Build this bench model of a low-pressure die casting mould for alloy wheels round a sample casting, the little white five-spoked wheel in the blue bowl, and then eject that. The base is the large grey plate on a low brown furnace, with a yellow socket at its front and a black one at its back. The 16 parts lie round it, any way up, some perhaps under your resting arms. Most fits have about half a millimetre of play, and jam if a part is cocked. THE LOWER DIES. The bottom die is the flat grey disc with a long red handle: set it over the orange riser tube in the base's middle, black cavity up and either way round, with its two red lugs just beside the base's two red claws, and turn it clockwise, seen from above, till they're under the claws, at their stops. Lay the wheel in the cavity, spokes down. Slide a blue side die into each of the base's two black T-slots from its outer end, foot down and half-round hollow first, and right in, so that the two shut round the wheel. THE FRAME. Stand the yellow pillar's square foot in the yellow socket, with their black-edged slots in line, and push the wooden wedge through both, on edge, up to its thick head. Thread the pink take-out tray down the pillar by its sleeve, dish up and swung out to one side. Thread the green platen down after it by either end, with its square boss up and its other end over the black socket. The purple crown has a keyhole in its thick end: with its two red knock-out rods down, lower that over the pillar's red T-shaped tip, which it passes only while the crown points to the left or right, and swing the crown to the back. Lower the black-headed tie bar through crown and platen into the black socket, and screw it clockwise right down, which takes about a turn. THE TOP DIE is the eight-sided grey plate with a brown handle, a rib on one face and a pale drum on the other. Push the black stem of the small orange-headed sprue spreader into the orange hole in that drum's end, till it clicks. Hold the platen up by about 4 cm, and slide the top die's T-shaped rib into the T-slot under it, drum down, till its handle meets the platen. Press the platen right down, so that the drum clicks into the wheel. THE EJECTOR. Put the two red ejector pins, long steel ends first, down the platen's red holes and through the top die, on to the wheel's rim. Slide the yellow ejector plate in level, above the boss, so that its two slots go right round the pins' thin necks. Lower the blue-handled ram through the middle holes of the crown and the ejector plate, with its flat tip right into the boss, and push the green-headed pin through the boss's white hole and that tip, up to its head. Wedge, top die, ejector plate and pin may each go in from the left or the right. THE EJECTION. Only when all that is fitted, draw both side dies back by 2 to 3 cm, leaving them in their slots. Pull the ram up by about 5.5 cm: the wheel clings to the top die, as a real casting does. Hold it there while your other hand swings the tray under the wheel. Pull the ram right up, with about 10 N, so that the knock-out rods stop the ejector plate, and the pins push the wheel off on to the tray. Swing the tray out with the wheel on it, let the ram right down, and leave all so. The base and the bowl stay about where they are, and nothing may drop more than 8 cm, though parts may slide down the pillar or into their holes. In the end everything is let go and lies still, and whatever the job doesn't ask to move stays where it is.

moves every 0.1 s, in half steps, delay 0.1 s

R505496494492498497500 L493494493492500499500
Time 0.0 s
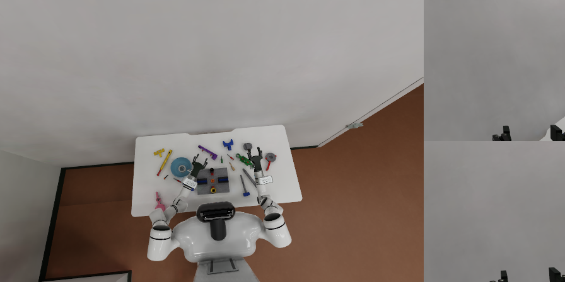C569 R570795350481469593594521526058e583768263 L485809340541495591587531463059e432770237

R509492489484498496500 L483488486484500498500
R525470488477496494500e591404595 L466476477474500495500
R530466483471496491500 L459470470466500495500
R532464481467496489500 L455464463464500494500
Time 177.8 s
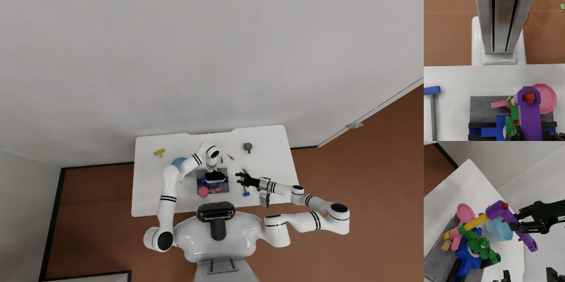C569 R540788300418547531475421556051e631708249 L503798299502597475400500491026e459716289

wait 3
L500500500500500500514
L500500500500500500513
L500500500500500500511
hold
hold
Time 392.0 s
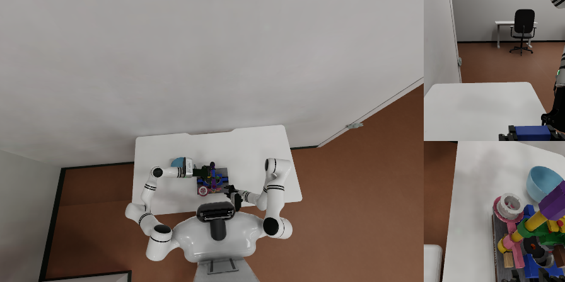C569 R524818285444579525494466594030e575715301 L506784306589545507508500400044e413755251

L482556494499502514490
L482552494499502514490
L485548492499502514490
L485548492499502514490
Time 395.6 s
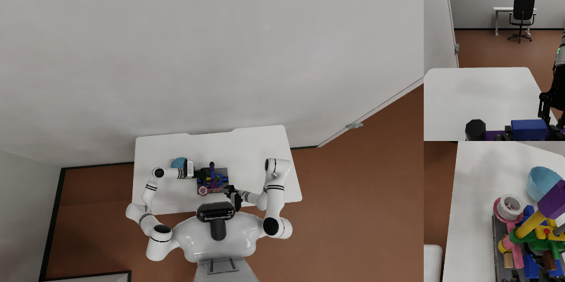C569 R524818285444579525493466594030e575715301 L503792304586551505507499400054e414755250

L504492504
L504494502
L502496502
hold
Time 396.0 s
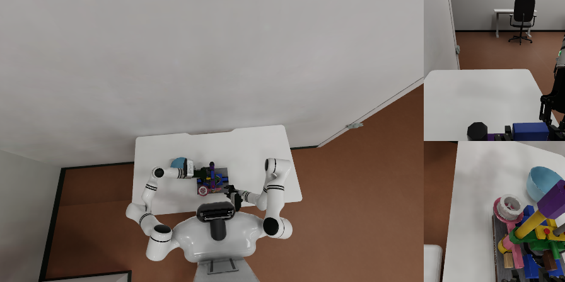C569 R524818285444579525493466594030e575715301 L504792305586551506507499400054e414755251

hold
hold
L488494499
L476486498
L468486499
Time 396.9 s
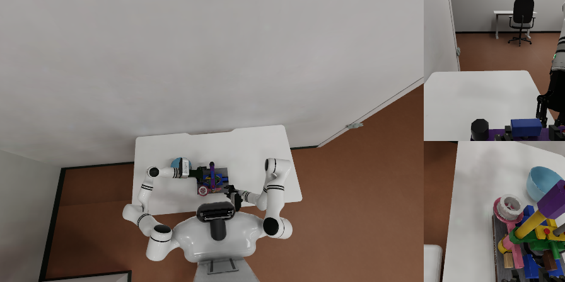C569 R524818285444579525493466594030e575715301 L498787305586550506507499400054e411753250

L486496499
L484496498
L484496498
L484496498
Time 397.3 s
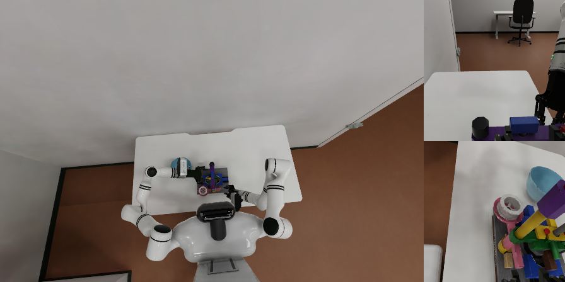C569 R524818285444579525493466594030e575715301 L496786304586550506507499400054e410752249

L490498499
L494502499
L496502500
L496502500
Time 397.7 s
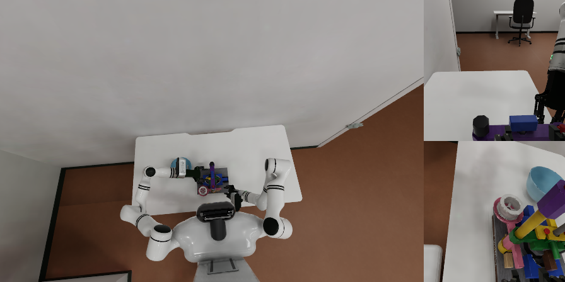C569 R524818285444579525493466594030e575715301 L494786304586550506507499400054e409751249

L496502498
L496502498
hold
hold
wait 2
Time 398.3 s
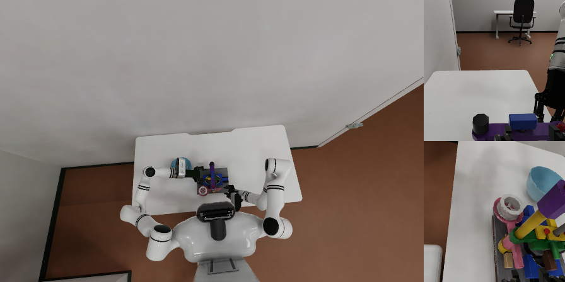C569 R524818285444579525493466594030e575715301 L494786304586550506507499400054e409751249

hold
hold
hold
hold
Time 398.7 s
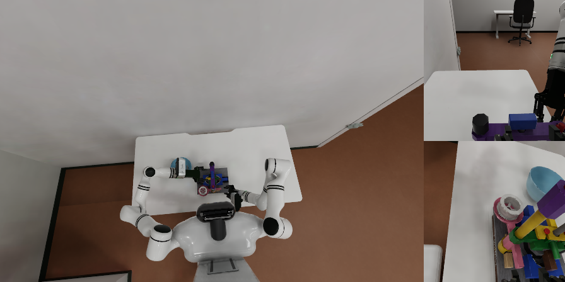C569 R524818285444579525493466594030e575715301 L494786304586550506507499400054e409751249

hold
hold
hold
hold
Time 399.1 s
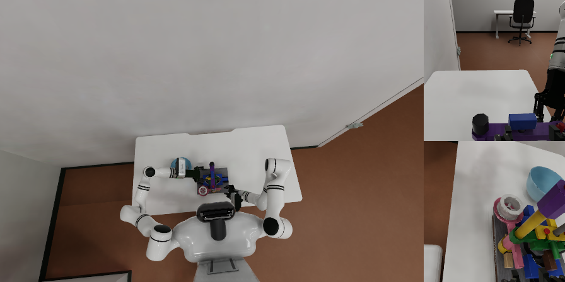C569 R524818285444579525493466594030e575715301 L494786304586550506507499400054e409751249

hold
hold
hold
hold
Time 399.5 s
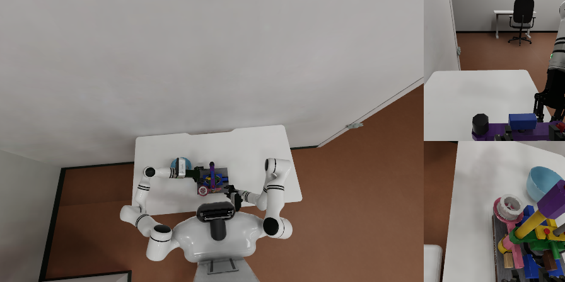C569 R524818285444579525493466594030e575715301 L494786304586550506507499400054e409751249

done
